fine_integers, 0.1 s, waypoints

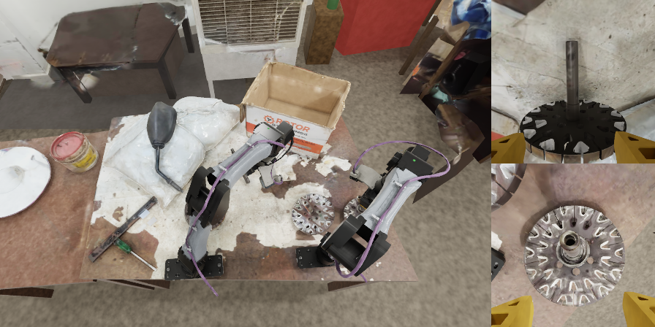R 140 -374 192, 11 -4 -99, 66 -74 10, 56. L 312 -5 154, 24 24 -94, -48 87 10, 55. Camera -146 46 976, 49 -3 -87, -8 -100 -2
14036,-37372,19201,28583,10964,1387,5584,31175,-507,15450,-6817,27536,2559,5458

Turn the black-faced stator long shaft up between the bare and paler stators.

14075,-37394,19250,28524,10964,1400,5555,32333,1406,9450,-6946,27484,2539,5565
